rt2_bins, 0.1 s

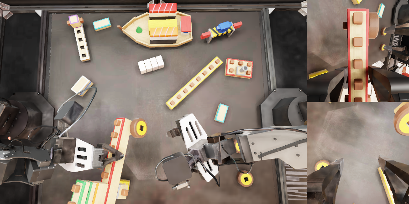R -83 -40 176, -8 49 -87, 90 40 15, 58. L -97 117 215, -3 -66 -75, 1 -75 66, 31. Camera -29 15 697, 13 0 -99, -1 -100 0

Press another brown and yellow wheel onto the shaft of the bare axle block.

0 122 122 122 116 126 134 0 128 128 128 128 128 128 255
